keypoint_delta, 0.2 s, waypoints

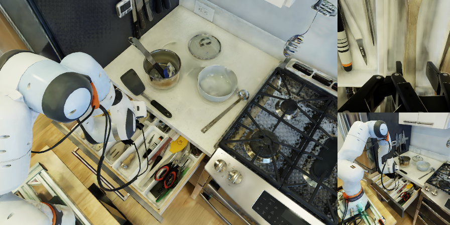R -158 1060 484, 11 98 16, -79 -1 62, 39. Camera 979, 0 89 46, 100 0 0

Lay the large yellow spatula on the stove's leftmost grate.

R516467406495500497503501492
